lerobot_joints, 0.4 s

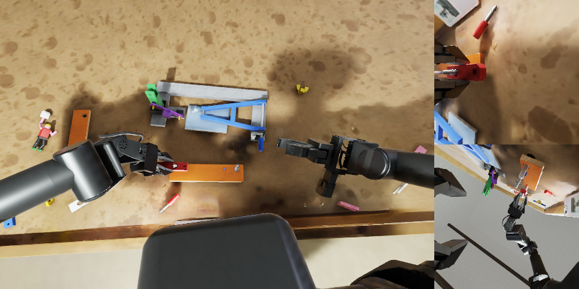R joints 86 -108 -31 -103 59 7 -69, 335 -208 180, 22 97 13, -50 0 86, 71. L joints -68 61 -94 -122 -149 -35 42, 345 130 69, -6 -50 -87, 99 -13 0, 26. Camera 146 -2 848, 30 -4 -95, -11 -99 0
{"right_j1.pos": 85.5, "right_j2.pos": -108.5, "right_j3.pos": -30.8, "right_j4.pos": -103.4, "right_j5.pos": 59.2, "right_j6.pos": 7.4, "right_j7.pos": -68.6, "right_grip.pos": 66, "left_j1.pos": -68.2, "left_j2.pos": 60.9, "left_j3.pos": -93.8, "left_j4.pos": -121.6, "left_j5.pos": -149.2, "left_j6.pos": -34.9, "left_j7.pos": 41.7, "left_grip.pos": 24}

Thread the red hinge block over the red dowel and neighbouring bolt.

{"right_j1.pos": 85.5, "right_j2.pos": -108.5, "right_j3.pos": -30.8, "right_j4.pos": -103.4, "right_j5.pos": 59.2, "right_j6.pos": 7.4, "right_j7.pos": -68.6, "right_grip.pos": 67, "left_j1.pos": -67.4, "left_j2.pos": 60.4, "left_j3.pos": -94.3, "left_j4.pos": -120.5, "left_j5.pos": -149.9, "left_j6.pos": -34.0, "left_j7.pos": 41.2, "left_grip.pos": 11}
